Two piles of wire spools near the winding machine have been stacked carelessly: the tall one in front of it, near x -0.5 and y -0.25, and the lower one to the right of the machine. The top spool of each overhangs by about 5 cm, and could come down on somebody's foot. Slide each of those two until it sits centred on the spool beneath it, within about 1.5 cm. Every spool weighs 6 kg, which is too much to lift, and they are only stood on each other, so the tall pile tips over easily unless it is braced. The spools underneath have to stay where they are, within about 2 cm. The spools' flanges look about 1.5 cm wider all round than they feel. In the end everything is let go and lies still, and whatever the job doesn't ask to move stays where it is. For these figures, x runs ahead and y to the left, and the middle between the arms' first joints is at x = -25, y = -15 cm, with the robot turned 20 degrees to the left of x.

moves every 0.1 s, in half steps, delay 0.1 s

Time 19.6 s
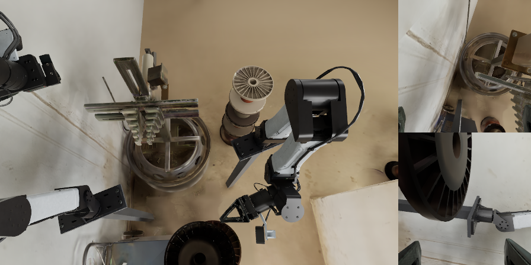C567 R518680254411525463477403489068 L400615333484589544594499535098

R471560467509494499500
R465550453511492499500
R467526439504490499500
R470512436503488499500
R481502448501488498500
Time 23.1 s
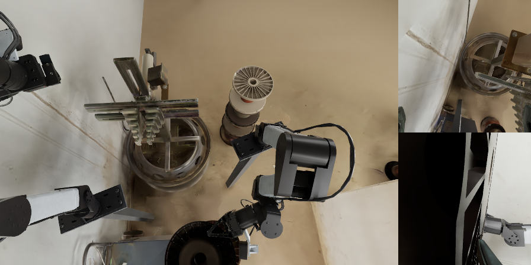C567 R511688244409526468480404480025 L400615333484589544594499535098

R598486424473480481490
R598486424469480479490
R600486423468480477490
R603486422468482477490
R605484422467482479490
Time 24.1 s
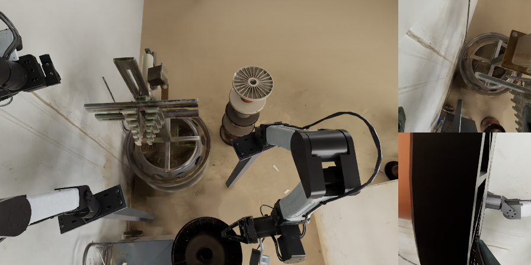C567 R522688243405526485476404486023 L400615333484589544594499535098

R594476429471492493490
R591474433472494495490
R591474433472492495490
R593474433472492497490
R586474435472488497490
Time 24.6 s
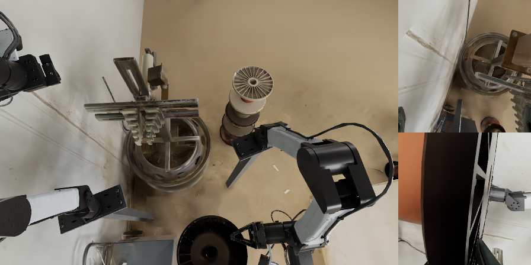C567 R528688242404527494474404489023 L400615333484589544594499535098

R579474437472482497490
R556482451479484500490
R535488463485490500490
R521496475490496499490
R504502487494500500490
R507502485494500500490
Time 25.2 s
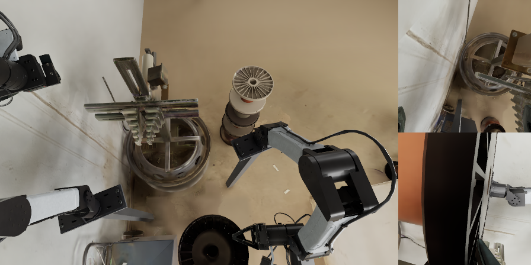C567 R528688242404527495474404490023 L400615333484589544594499535098

R507502485494500500490
R507502483492500499490
R507502483492498499490
R507502483492498499490
R509502486494498500490
R507502485
R507502485494498500490
R507502485
R509502486
R509502486
R509502486
R507502485
R514486469487494502490
R522470450477492505490
R528456438472488508490
R535442423465486512490
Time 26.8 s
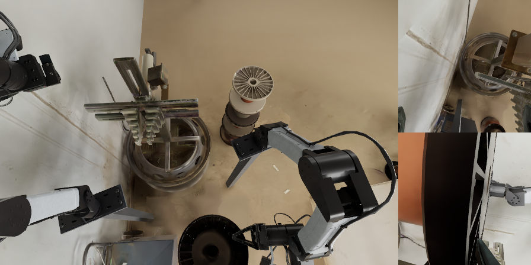C567 R528688241404526496474404490023 L400615333484589544594499535098

R540430416460484514490
R545420407453482514490
R547420400455484517490
R551418393457486518490
R553418387455486517490
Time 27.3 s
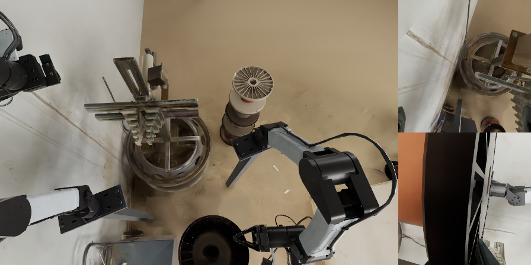C567 R530688238404528498473404492023 L400615333484589544594499535098

R549418388456486519490
R543418392457486522490
R541418391459484523490
R534418402460480525490
R529418409460474525490
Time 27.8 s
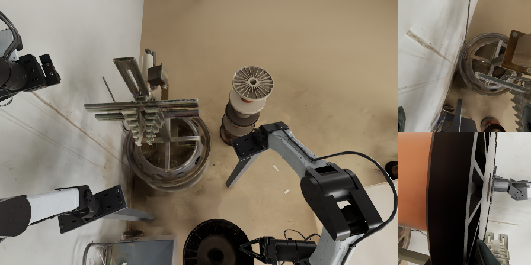C567 R534688234404529505471404496023 L400615333484589544594499535098

R515440433472478521490
R503462457482484515490
R494484479493492510490
R487502502503500505490
R487502500
R488502498
R490502497
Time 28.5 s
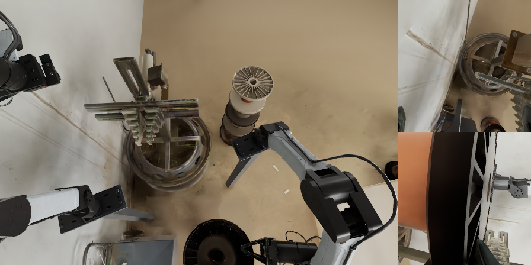C567 R534688234404529505471404497028 L400615333484589544594499535098

R490502497
R490502497
R490502497
R490502497
R490502497
R490502497
R490502497
R490502497
R490502497
R490502497
R498500499499498502540
R504500501500500500540
R517498514500500500535
R528496524502500501508
R544484539
R552476553
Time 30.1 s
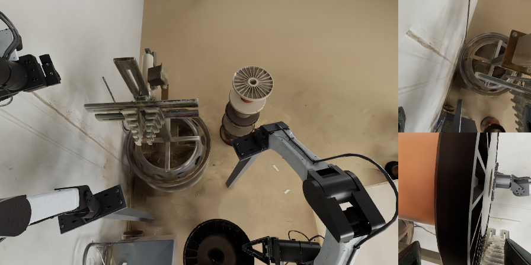C567 R539687236405529505470405494068 L400615333484589544594499535098

R543458562
R532442565493504502500
R514428553489506501500
R505428544487504500500
R495444536491504501500
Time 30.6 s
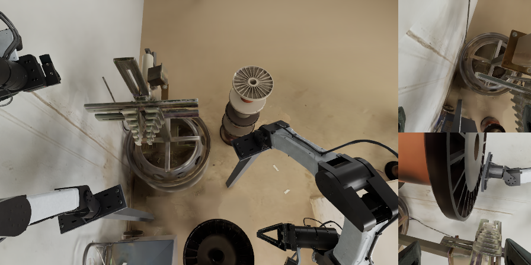C567 R546679245404529506471404495068 L400615333484589544594499535098

R492454531
R493470523
R493478517
R493482515
R493482515
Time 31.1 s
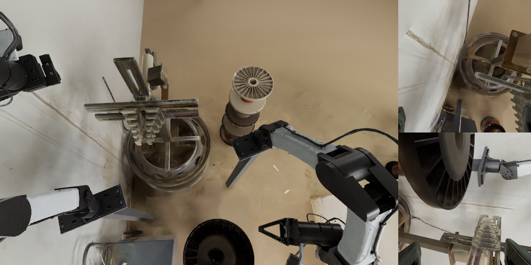C567 R545675247405529507471404497068 L400615333484589544594499535098

R493482515
R494480513
R496484507
R497490503
R497496501
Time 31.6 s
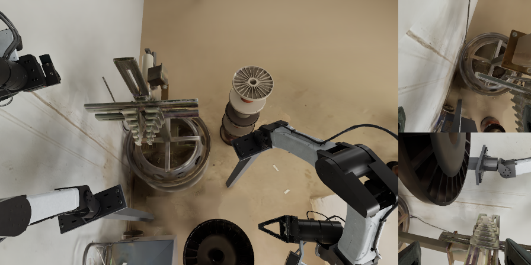C567 R545673249405529508471404498068 L400615333484589544594499535098

hold
hold
R499496497
R499498497
hold
hold
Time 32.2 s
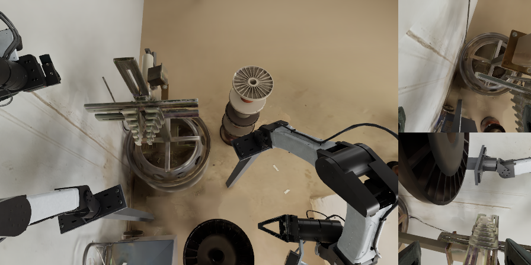C567 R545673249404528507472404497068 L400615333484589544594499535098

hold
hold
hold
hold
hold
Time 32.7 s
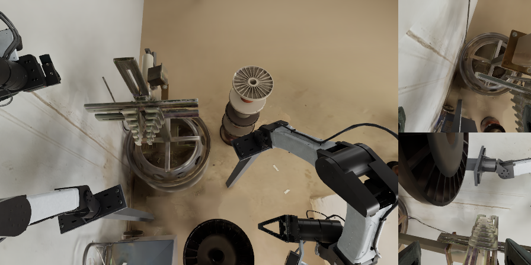C567 R545673249404528507472404497068 L400615333484589544594499535098

hold
hold
hold
hold
hold
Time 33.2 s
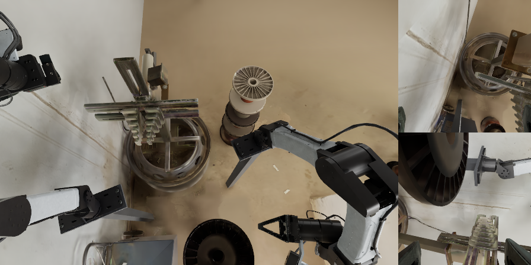C567 R545673249404528507472404497068 L400615333484589544594499535098

hold
hold
hold
hold
hold
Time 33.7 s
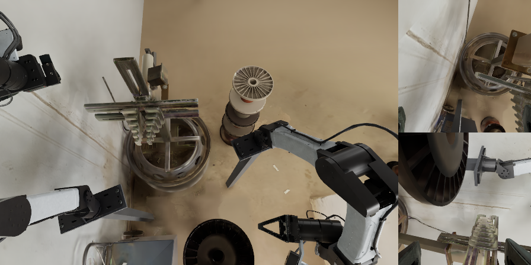C567 R545673249404528507472404497068 L400615333484589544594499535098

done
